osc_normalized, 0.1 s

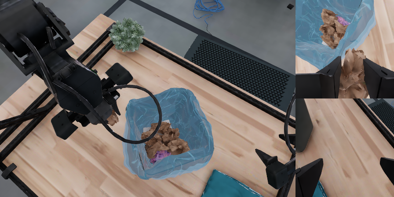R 153 -271 194, 31 60 -74, 89 -45 0, 79. L -45 96 297, 6 -41 -91, -96 22 -17, 24. Camera -110 -60 710, 33 25 -91, 57 -82 -1

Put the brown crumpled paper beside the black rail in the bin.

[0.000, 0.000, 0.000, 0.000, 0.000, 0.000, -0.99, 0.024, -0.030, 0.004, -0.008, 0.004, 0.017, 0.47]
